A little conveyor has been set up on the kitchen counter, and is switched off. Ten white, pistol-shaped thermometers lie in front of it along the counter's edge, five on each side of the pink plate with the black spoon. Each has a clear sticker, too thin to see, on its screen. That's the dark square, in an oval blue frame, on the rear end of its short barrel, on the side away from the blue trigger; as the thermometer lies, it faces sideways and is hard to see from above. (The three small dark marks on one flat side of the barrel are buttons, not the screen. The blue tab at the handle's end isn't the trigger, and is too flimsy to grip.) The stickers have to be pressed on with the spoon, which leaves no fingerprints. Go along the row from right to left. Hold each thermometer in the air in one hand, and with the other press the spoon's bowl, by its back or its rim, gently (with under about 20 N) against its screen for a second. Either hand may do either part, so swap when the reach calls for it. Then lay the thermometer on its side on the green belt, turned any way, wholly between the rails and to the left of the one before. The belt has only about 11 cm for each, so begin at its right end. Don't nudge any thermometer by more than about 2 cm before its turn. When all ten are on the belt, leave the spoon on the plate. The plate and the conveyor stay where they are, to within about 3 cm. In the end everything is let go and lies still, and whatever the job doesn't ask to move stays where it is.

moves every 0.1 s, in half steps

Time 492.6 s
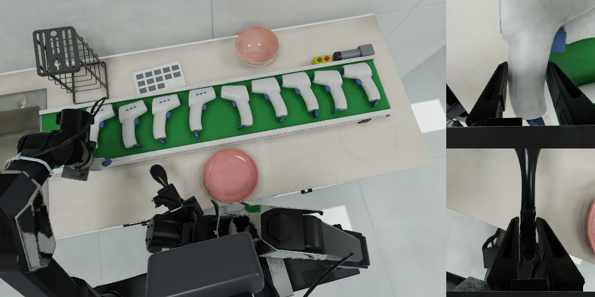C576 R472691260466580550588507548015 L405686285472596509519497598040

R649520540490558490490 L436502541507562508490
R645522537492556490490 L434502541509562508490
R640524536492554490490 L434500541509562508490
R617536527492544490490 L434500541509562508490
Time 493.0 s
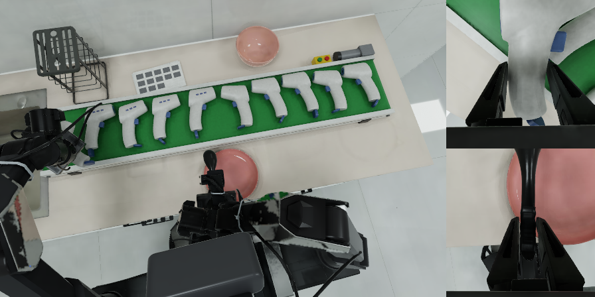C576 R495695267488584553599506512015 L395687292476595522559496581040

R595544523493534492490 L433500543509562506490
R558548508495518495490 L430502540507562508490
R529548498497506495490 L430502542507562508490
R508538491 L431500546509564508490
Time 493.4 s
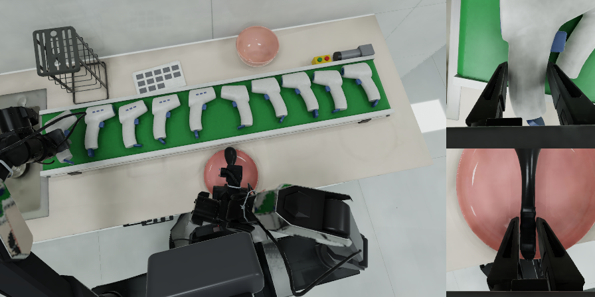C576 R507704271499585553600505495015 L384688299490594534593497537040

R508530490497498495490 L429502546509562508490
R508516491497498495523 L441524538507550508490
R508508493499498496523 L450544532507538506490
R506504493498496498518 L473552519503520503490
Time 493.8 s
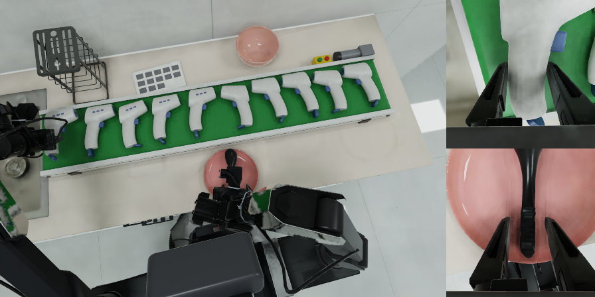C576 R507706271499585553600504495035 L375694305500592538600498503040

R506502493 L485544511
R506502493 L494526507
R506502493 L497518505
R504502493 L496508507503500503521
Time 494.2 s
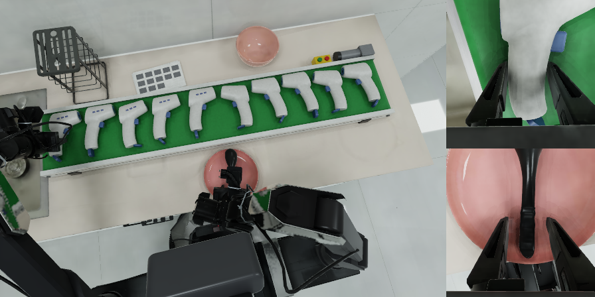C576 R507707271499585552600504496036 L374700306501592539600498502041

R503502495 L496500507503500503521
L496498507503500503518
L497498503
L495498503
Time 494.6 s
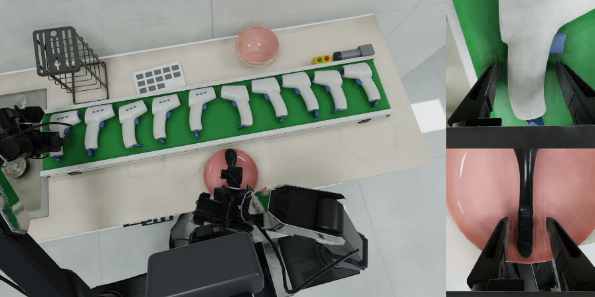C576 R508707271500585552600503496036 L374700306500592539600499502060

L495498505
L495498503
hold
hold
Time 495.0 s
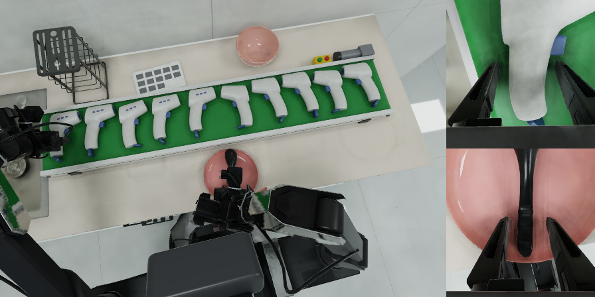C576 R508707270499585552600503496036 L374700306500592540600499502060

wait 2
R500478500 L500480500
R500456500 L500458500
R491424484502502502515 L499424485500500500508
R488404469501502504515 L497402469502500500508
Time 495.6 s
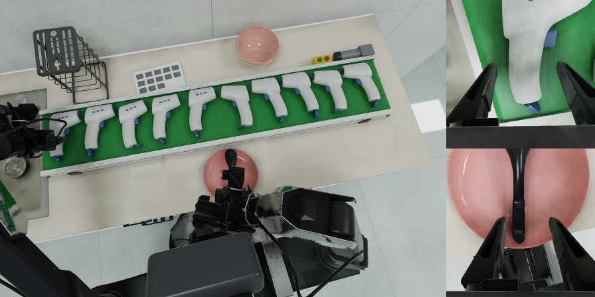C576 R509698268502586551600500496046 L374692304500592538600499502065

R485410446501498504532 L495406448502498500516
R487422438503500505525 L498422434502498500513
R487446444503498503525 L500448441500500500513
R488460459502498502513 L502466451498500500507
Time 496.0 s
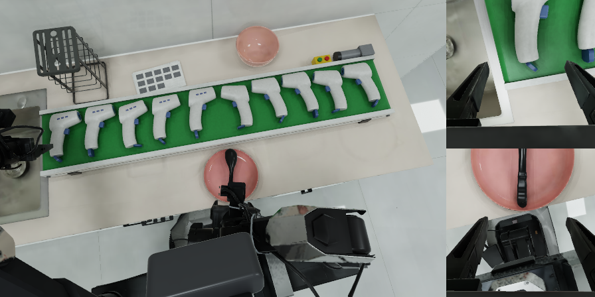C576 R508685257500586551600502496081 L374677294499591540600500502083

R494480482502500502507 L503486476
R495492495 L503498488
R496498501 L503502497
R495498503 L501502496
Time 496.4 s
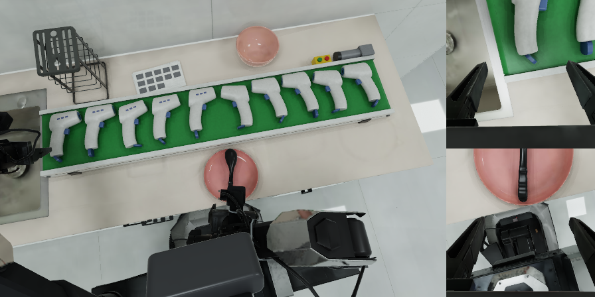C576 R508684255500586551600502496085 L374676292499592540600500503084

R495498503 L500502498
R497498503
hold
hold
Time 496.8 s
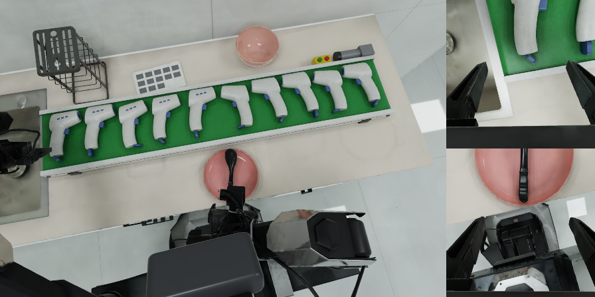C576 R508683255500586552600503496085 L374676292499592540600500502084

hold
hold
hold
hold
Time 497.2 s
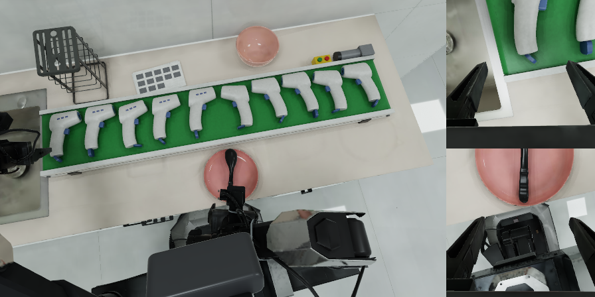C576 R508683255500586552600503496085 L374676292499592540600500502084

hold
hold
hold
hold
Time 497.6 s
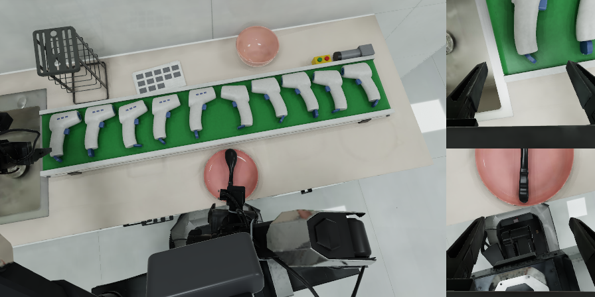C576 R508683255500586552600503496085 L374676292499592540600500502084

hold
hold
hold
hold
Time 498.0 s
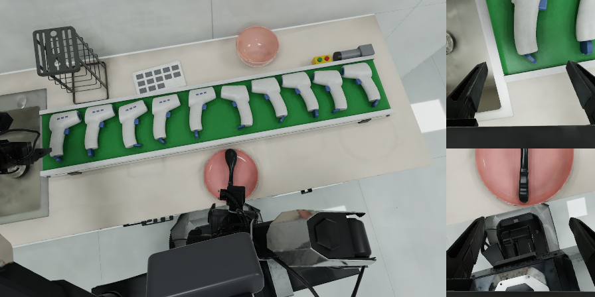C576 R508683255500586552600503496085 L374676292499592540600500502084

done
